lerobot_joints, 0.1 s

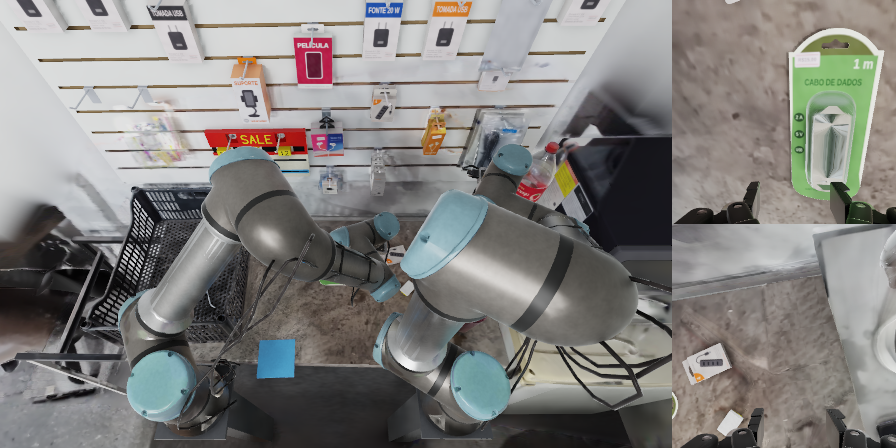R joints 58 -90 129 -134 -88 -202, 439 -410 291, 9 -1 -100, -18 -98 0, 52. L joints 30 -45 103 -130 -71 -152, 456 -41 69, 14 41 -90, -99 4 -14, 58. Camera -128 -32 1162, 55 0 -83, 0 -100 0
{"right_j1.pos": 58.1, "right_j2.pos": -89.6, "right_j3.pos": 128.9, "right_j4.pos": -134.0, "right_j5.pos": -87.9, "right_j6.pos": -201.7, "right_grip.pos": 59, "left_j1.pos": 30.3, "left_j2.pos": -44.7, "left_j3.pos": 102.9, "left_j4.pos": -130.3, "left_j5.pos": -70.6, "left_j6.pos": -152.4, "left_grip.pos": 67}

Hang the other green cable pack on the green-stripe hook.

{"right_j1.pos": 58.1, "right_j2.pos": -89.6, "right_j3.pos": 128.9, "right_j4.pos": -134.0, "right_j5.pos": -87.9, "right_j6.pos": -201.7, "right_grip.pos": 59, "left_j1.pos": 28.7, "left_j2.pos": -39.6, "left_j3.pos": 93.0, "left_j4.pos": -116.1, "left_j5.pos": -75.4, "left_j6.pos": -154.6, "left_grip.pos": 66}
